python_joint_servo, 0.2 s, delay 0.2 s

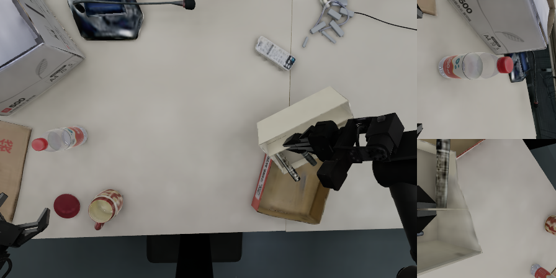R joints -53 -65 58 -91 -17 -22 82, 405 -247 227, -18 55 -81, 79 58 22, 3. L joints 48 18 55 -138 21 39 -52, 251 441 200, 74 -28 -61, -36 -93 -1, 107. Camera 498 -3 877, -13 -4 -99, 2 -100 4
right.servo_j([-0.928, -1.130, 1.007, -1.580, -0.299, -0.391, 1.437])
right.gripper.move(0.003)
left.servo_j([0.843, 0.308, 0.964, -2.413, 0.362, 0.685, -0.911])
left.gripper.move(0.107)

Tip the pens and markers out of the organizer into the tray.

right.servo_j([-0.766, -1.525, 0.992, -1.969, 0.071, -0.517, 0.912])
right.gripper.move(0.000)
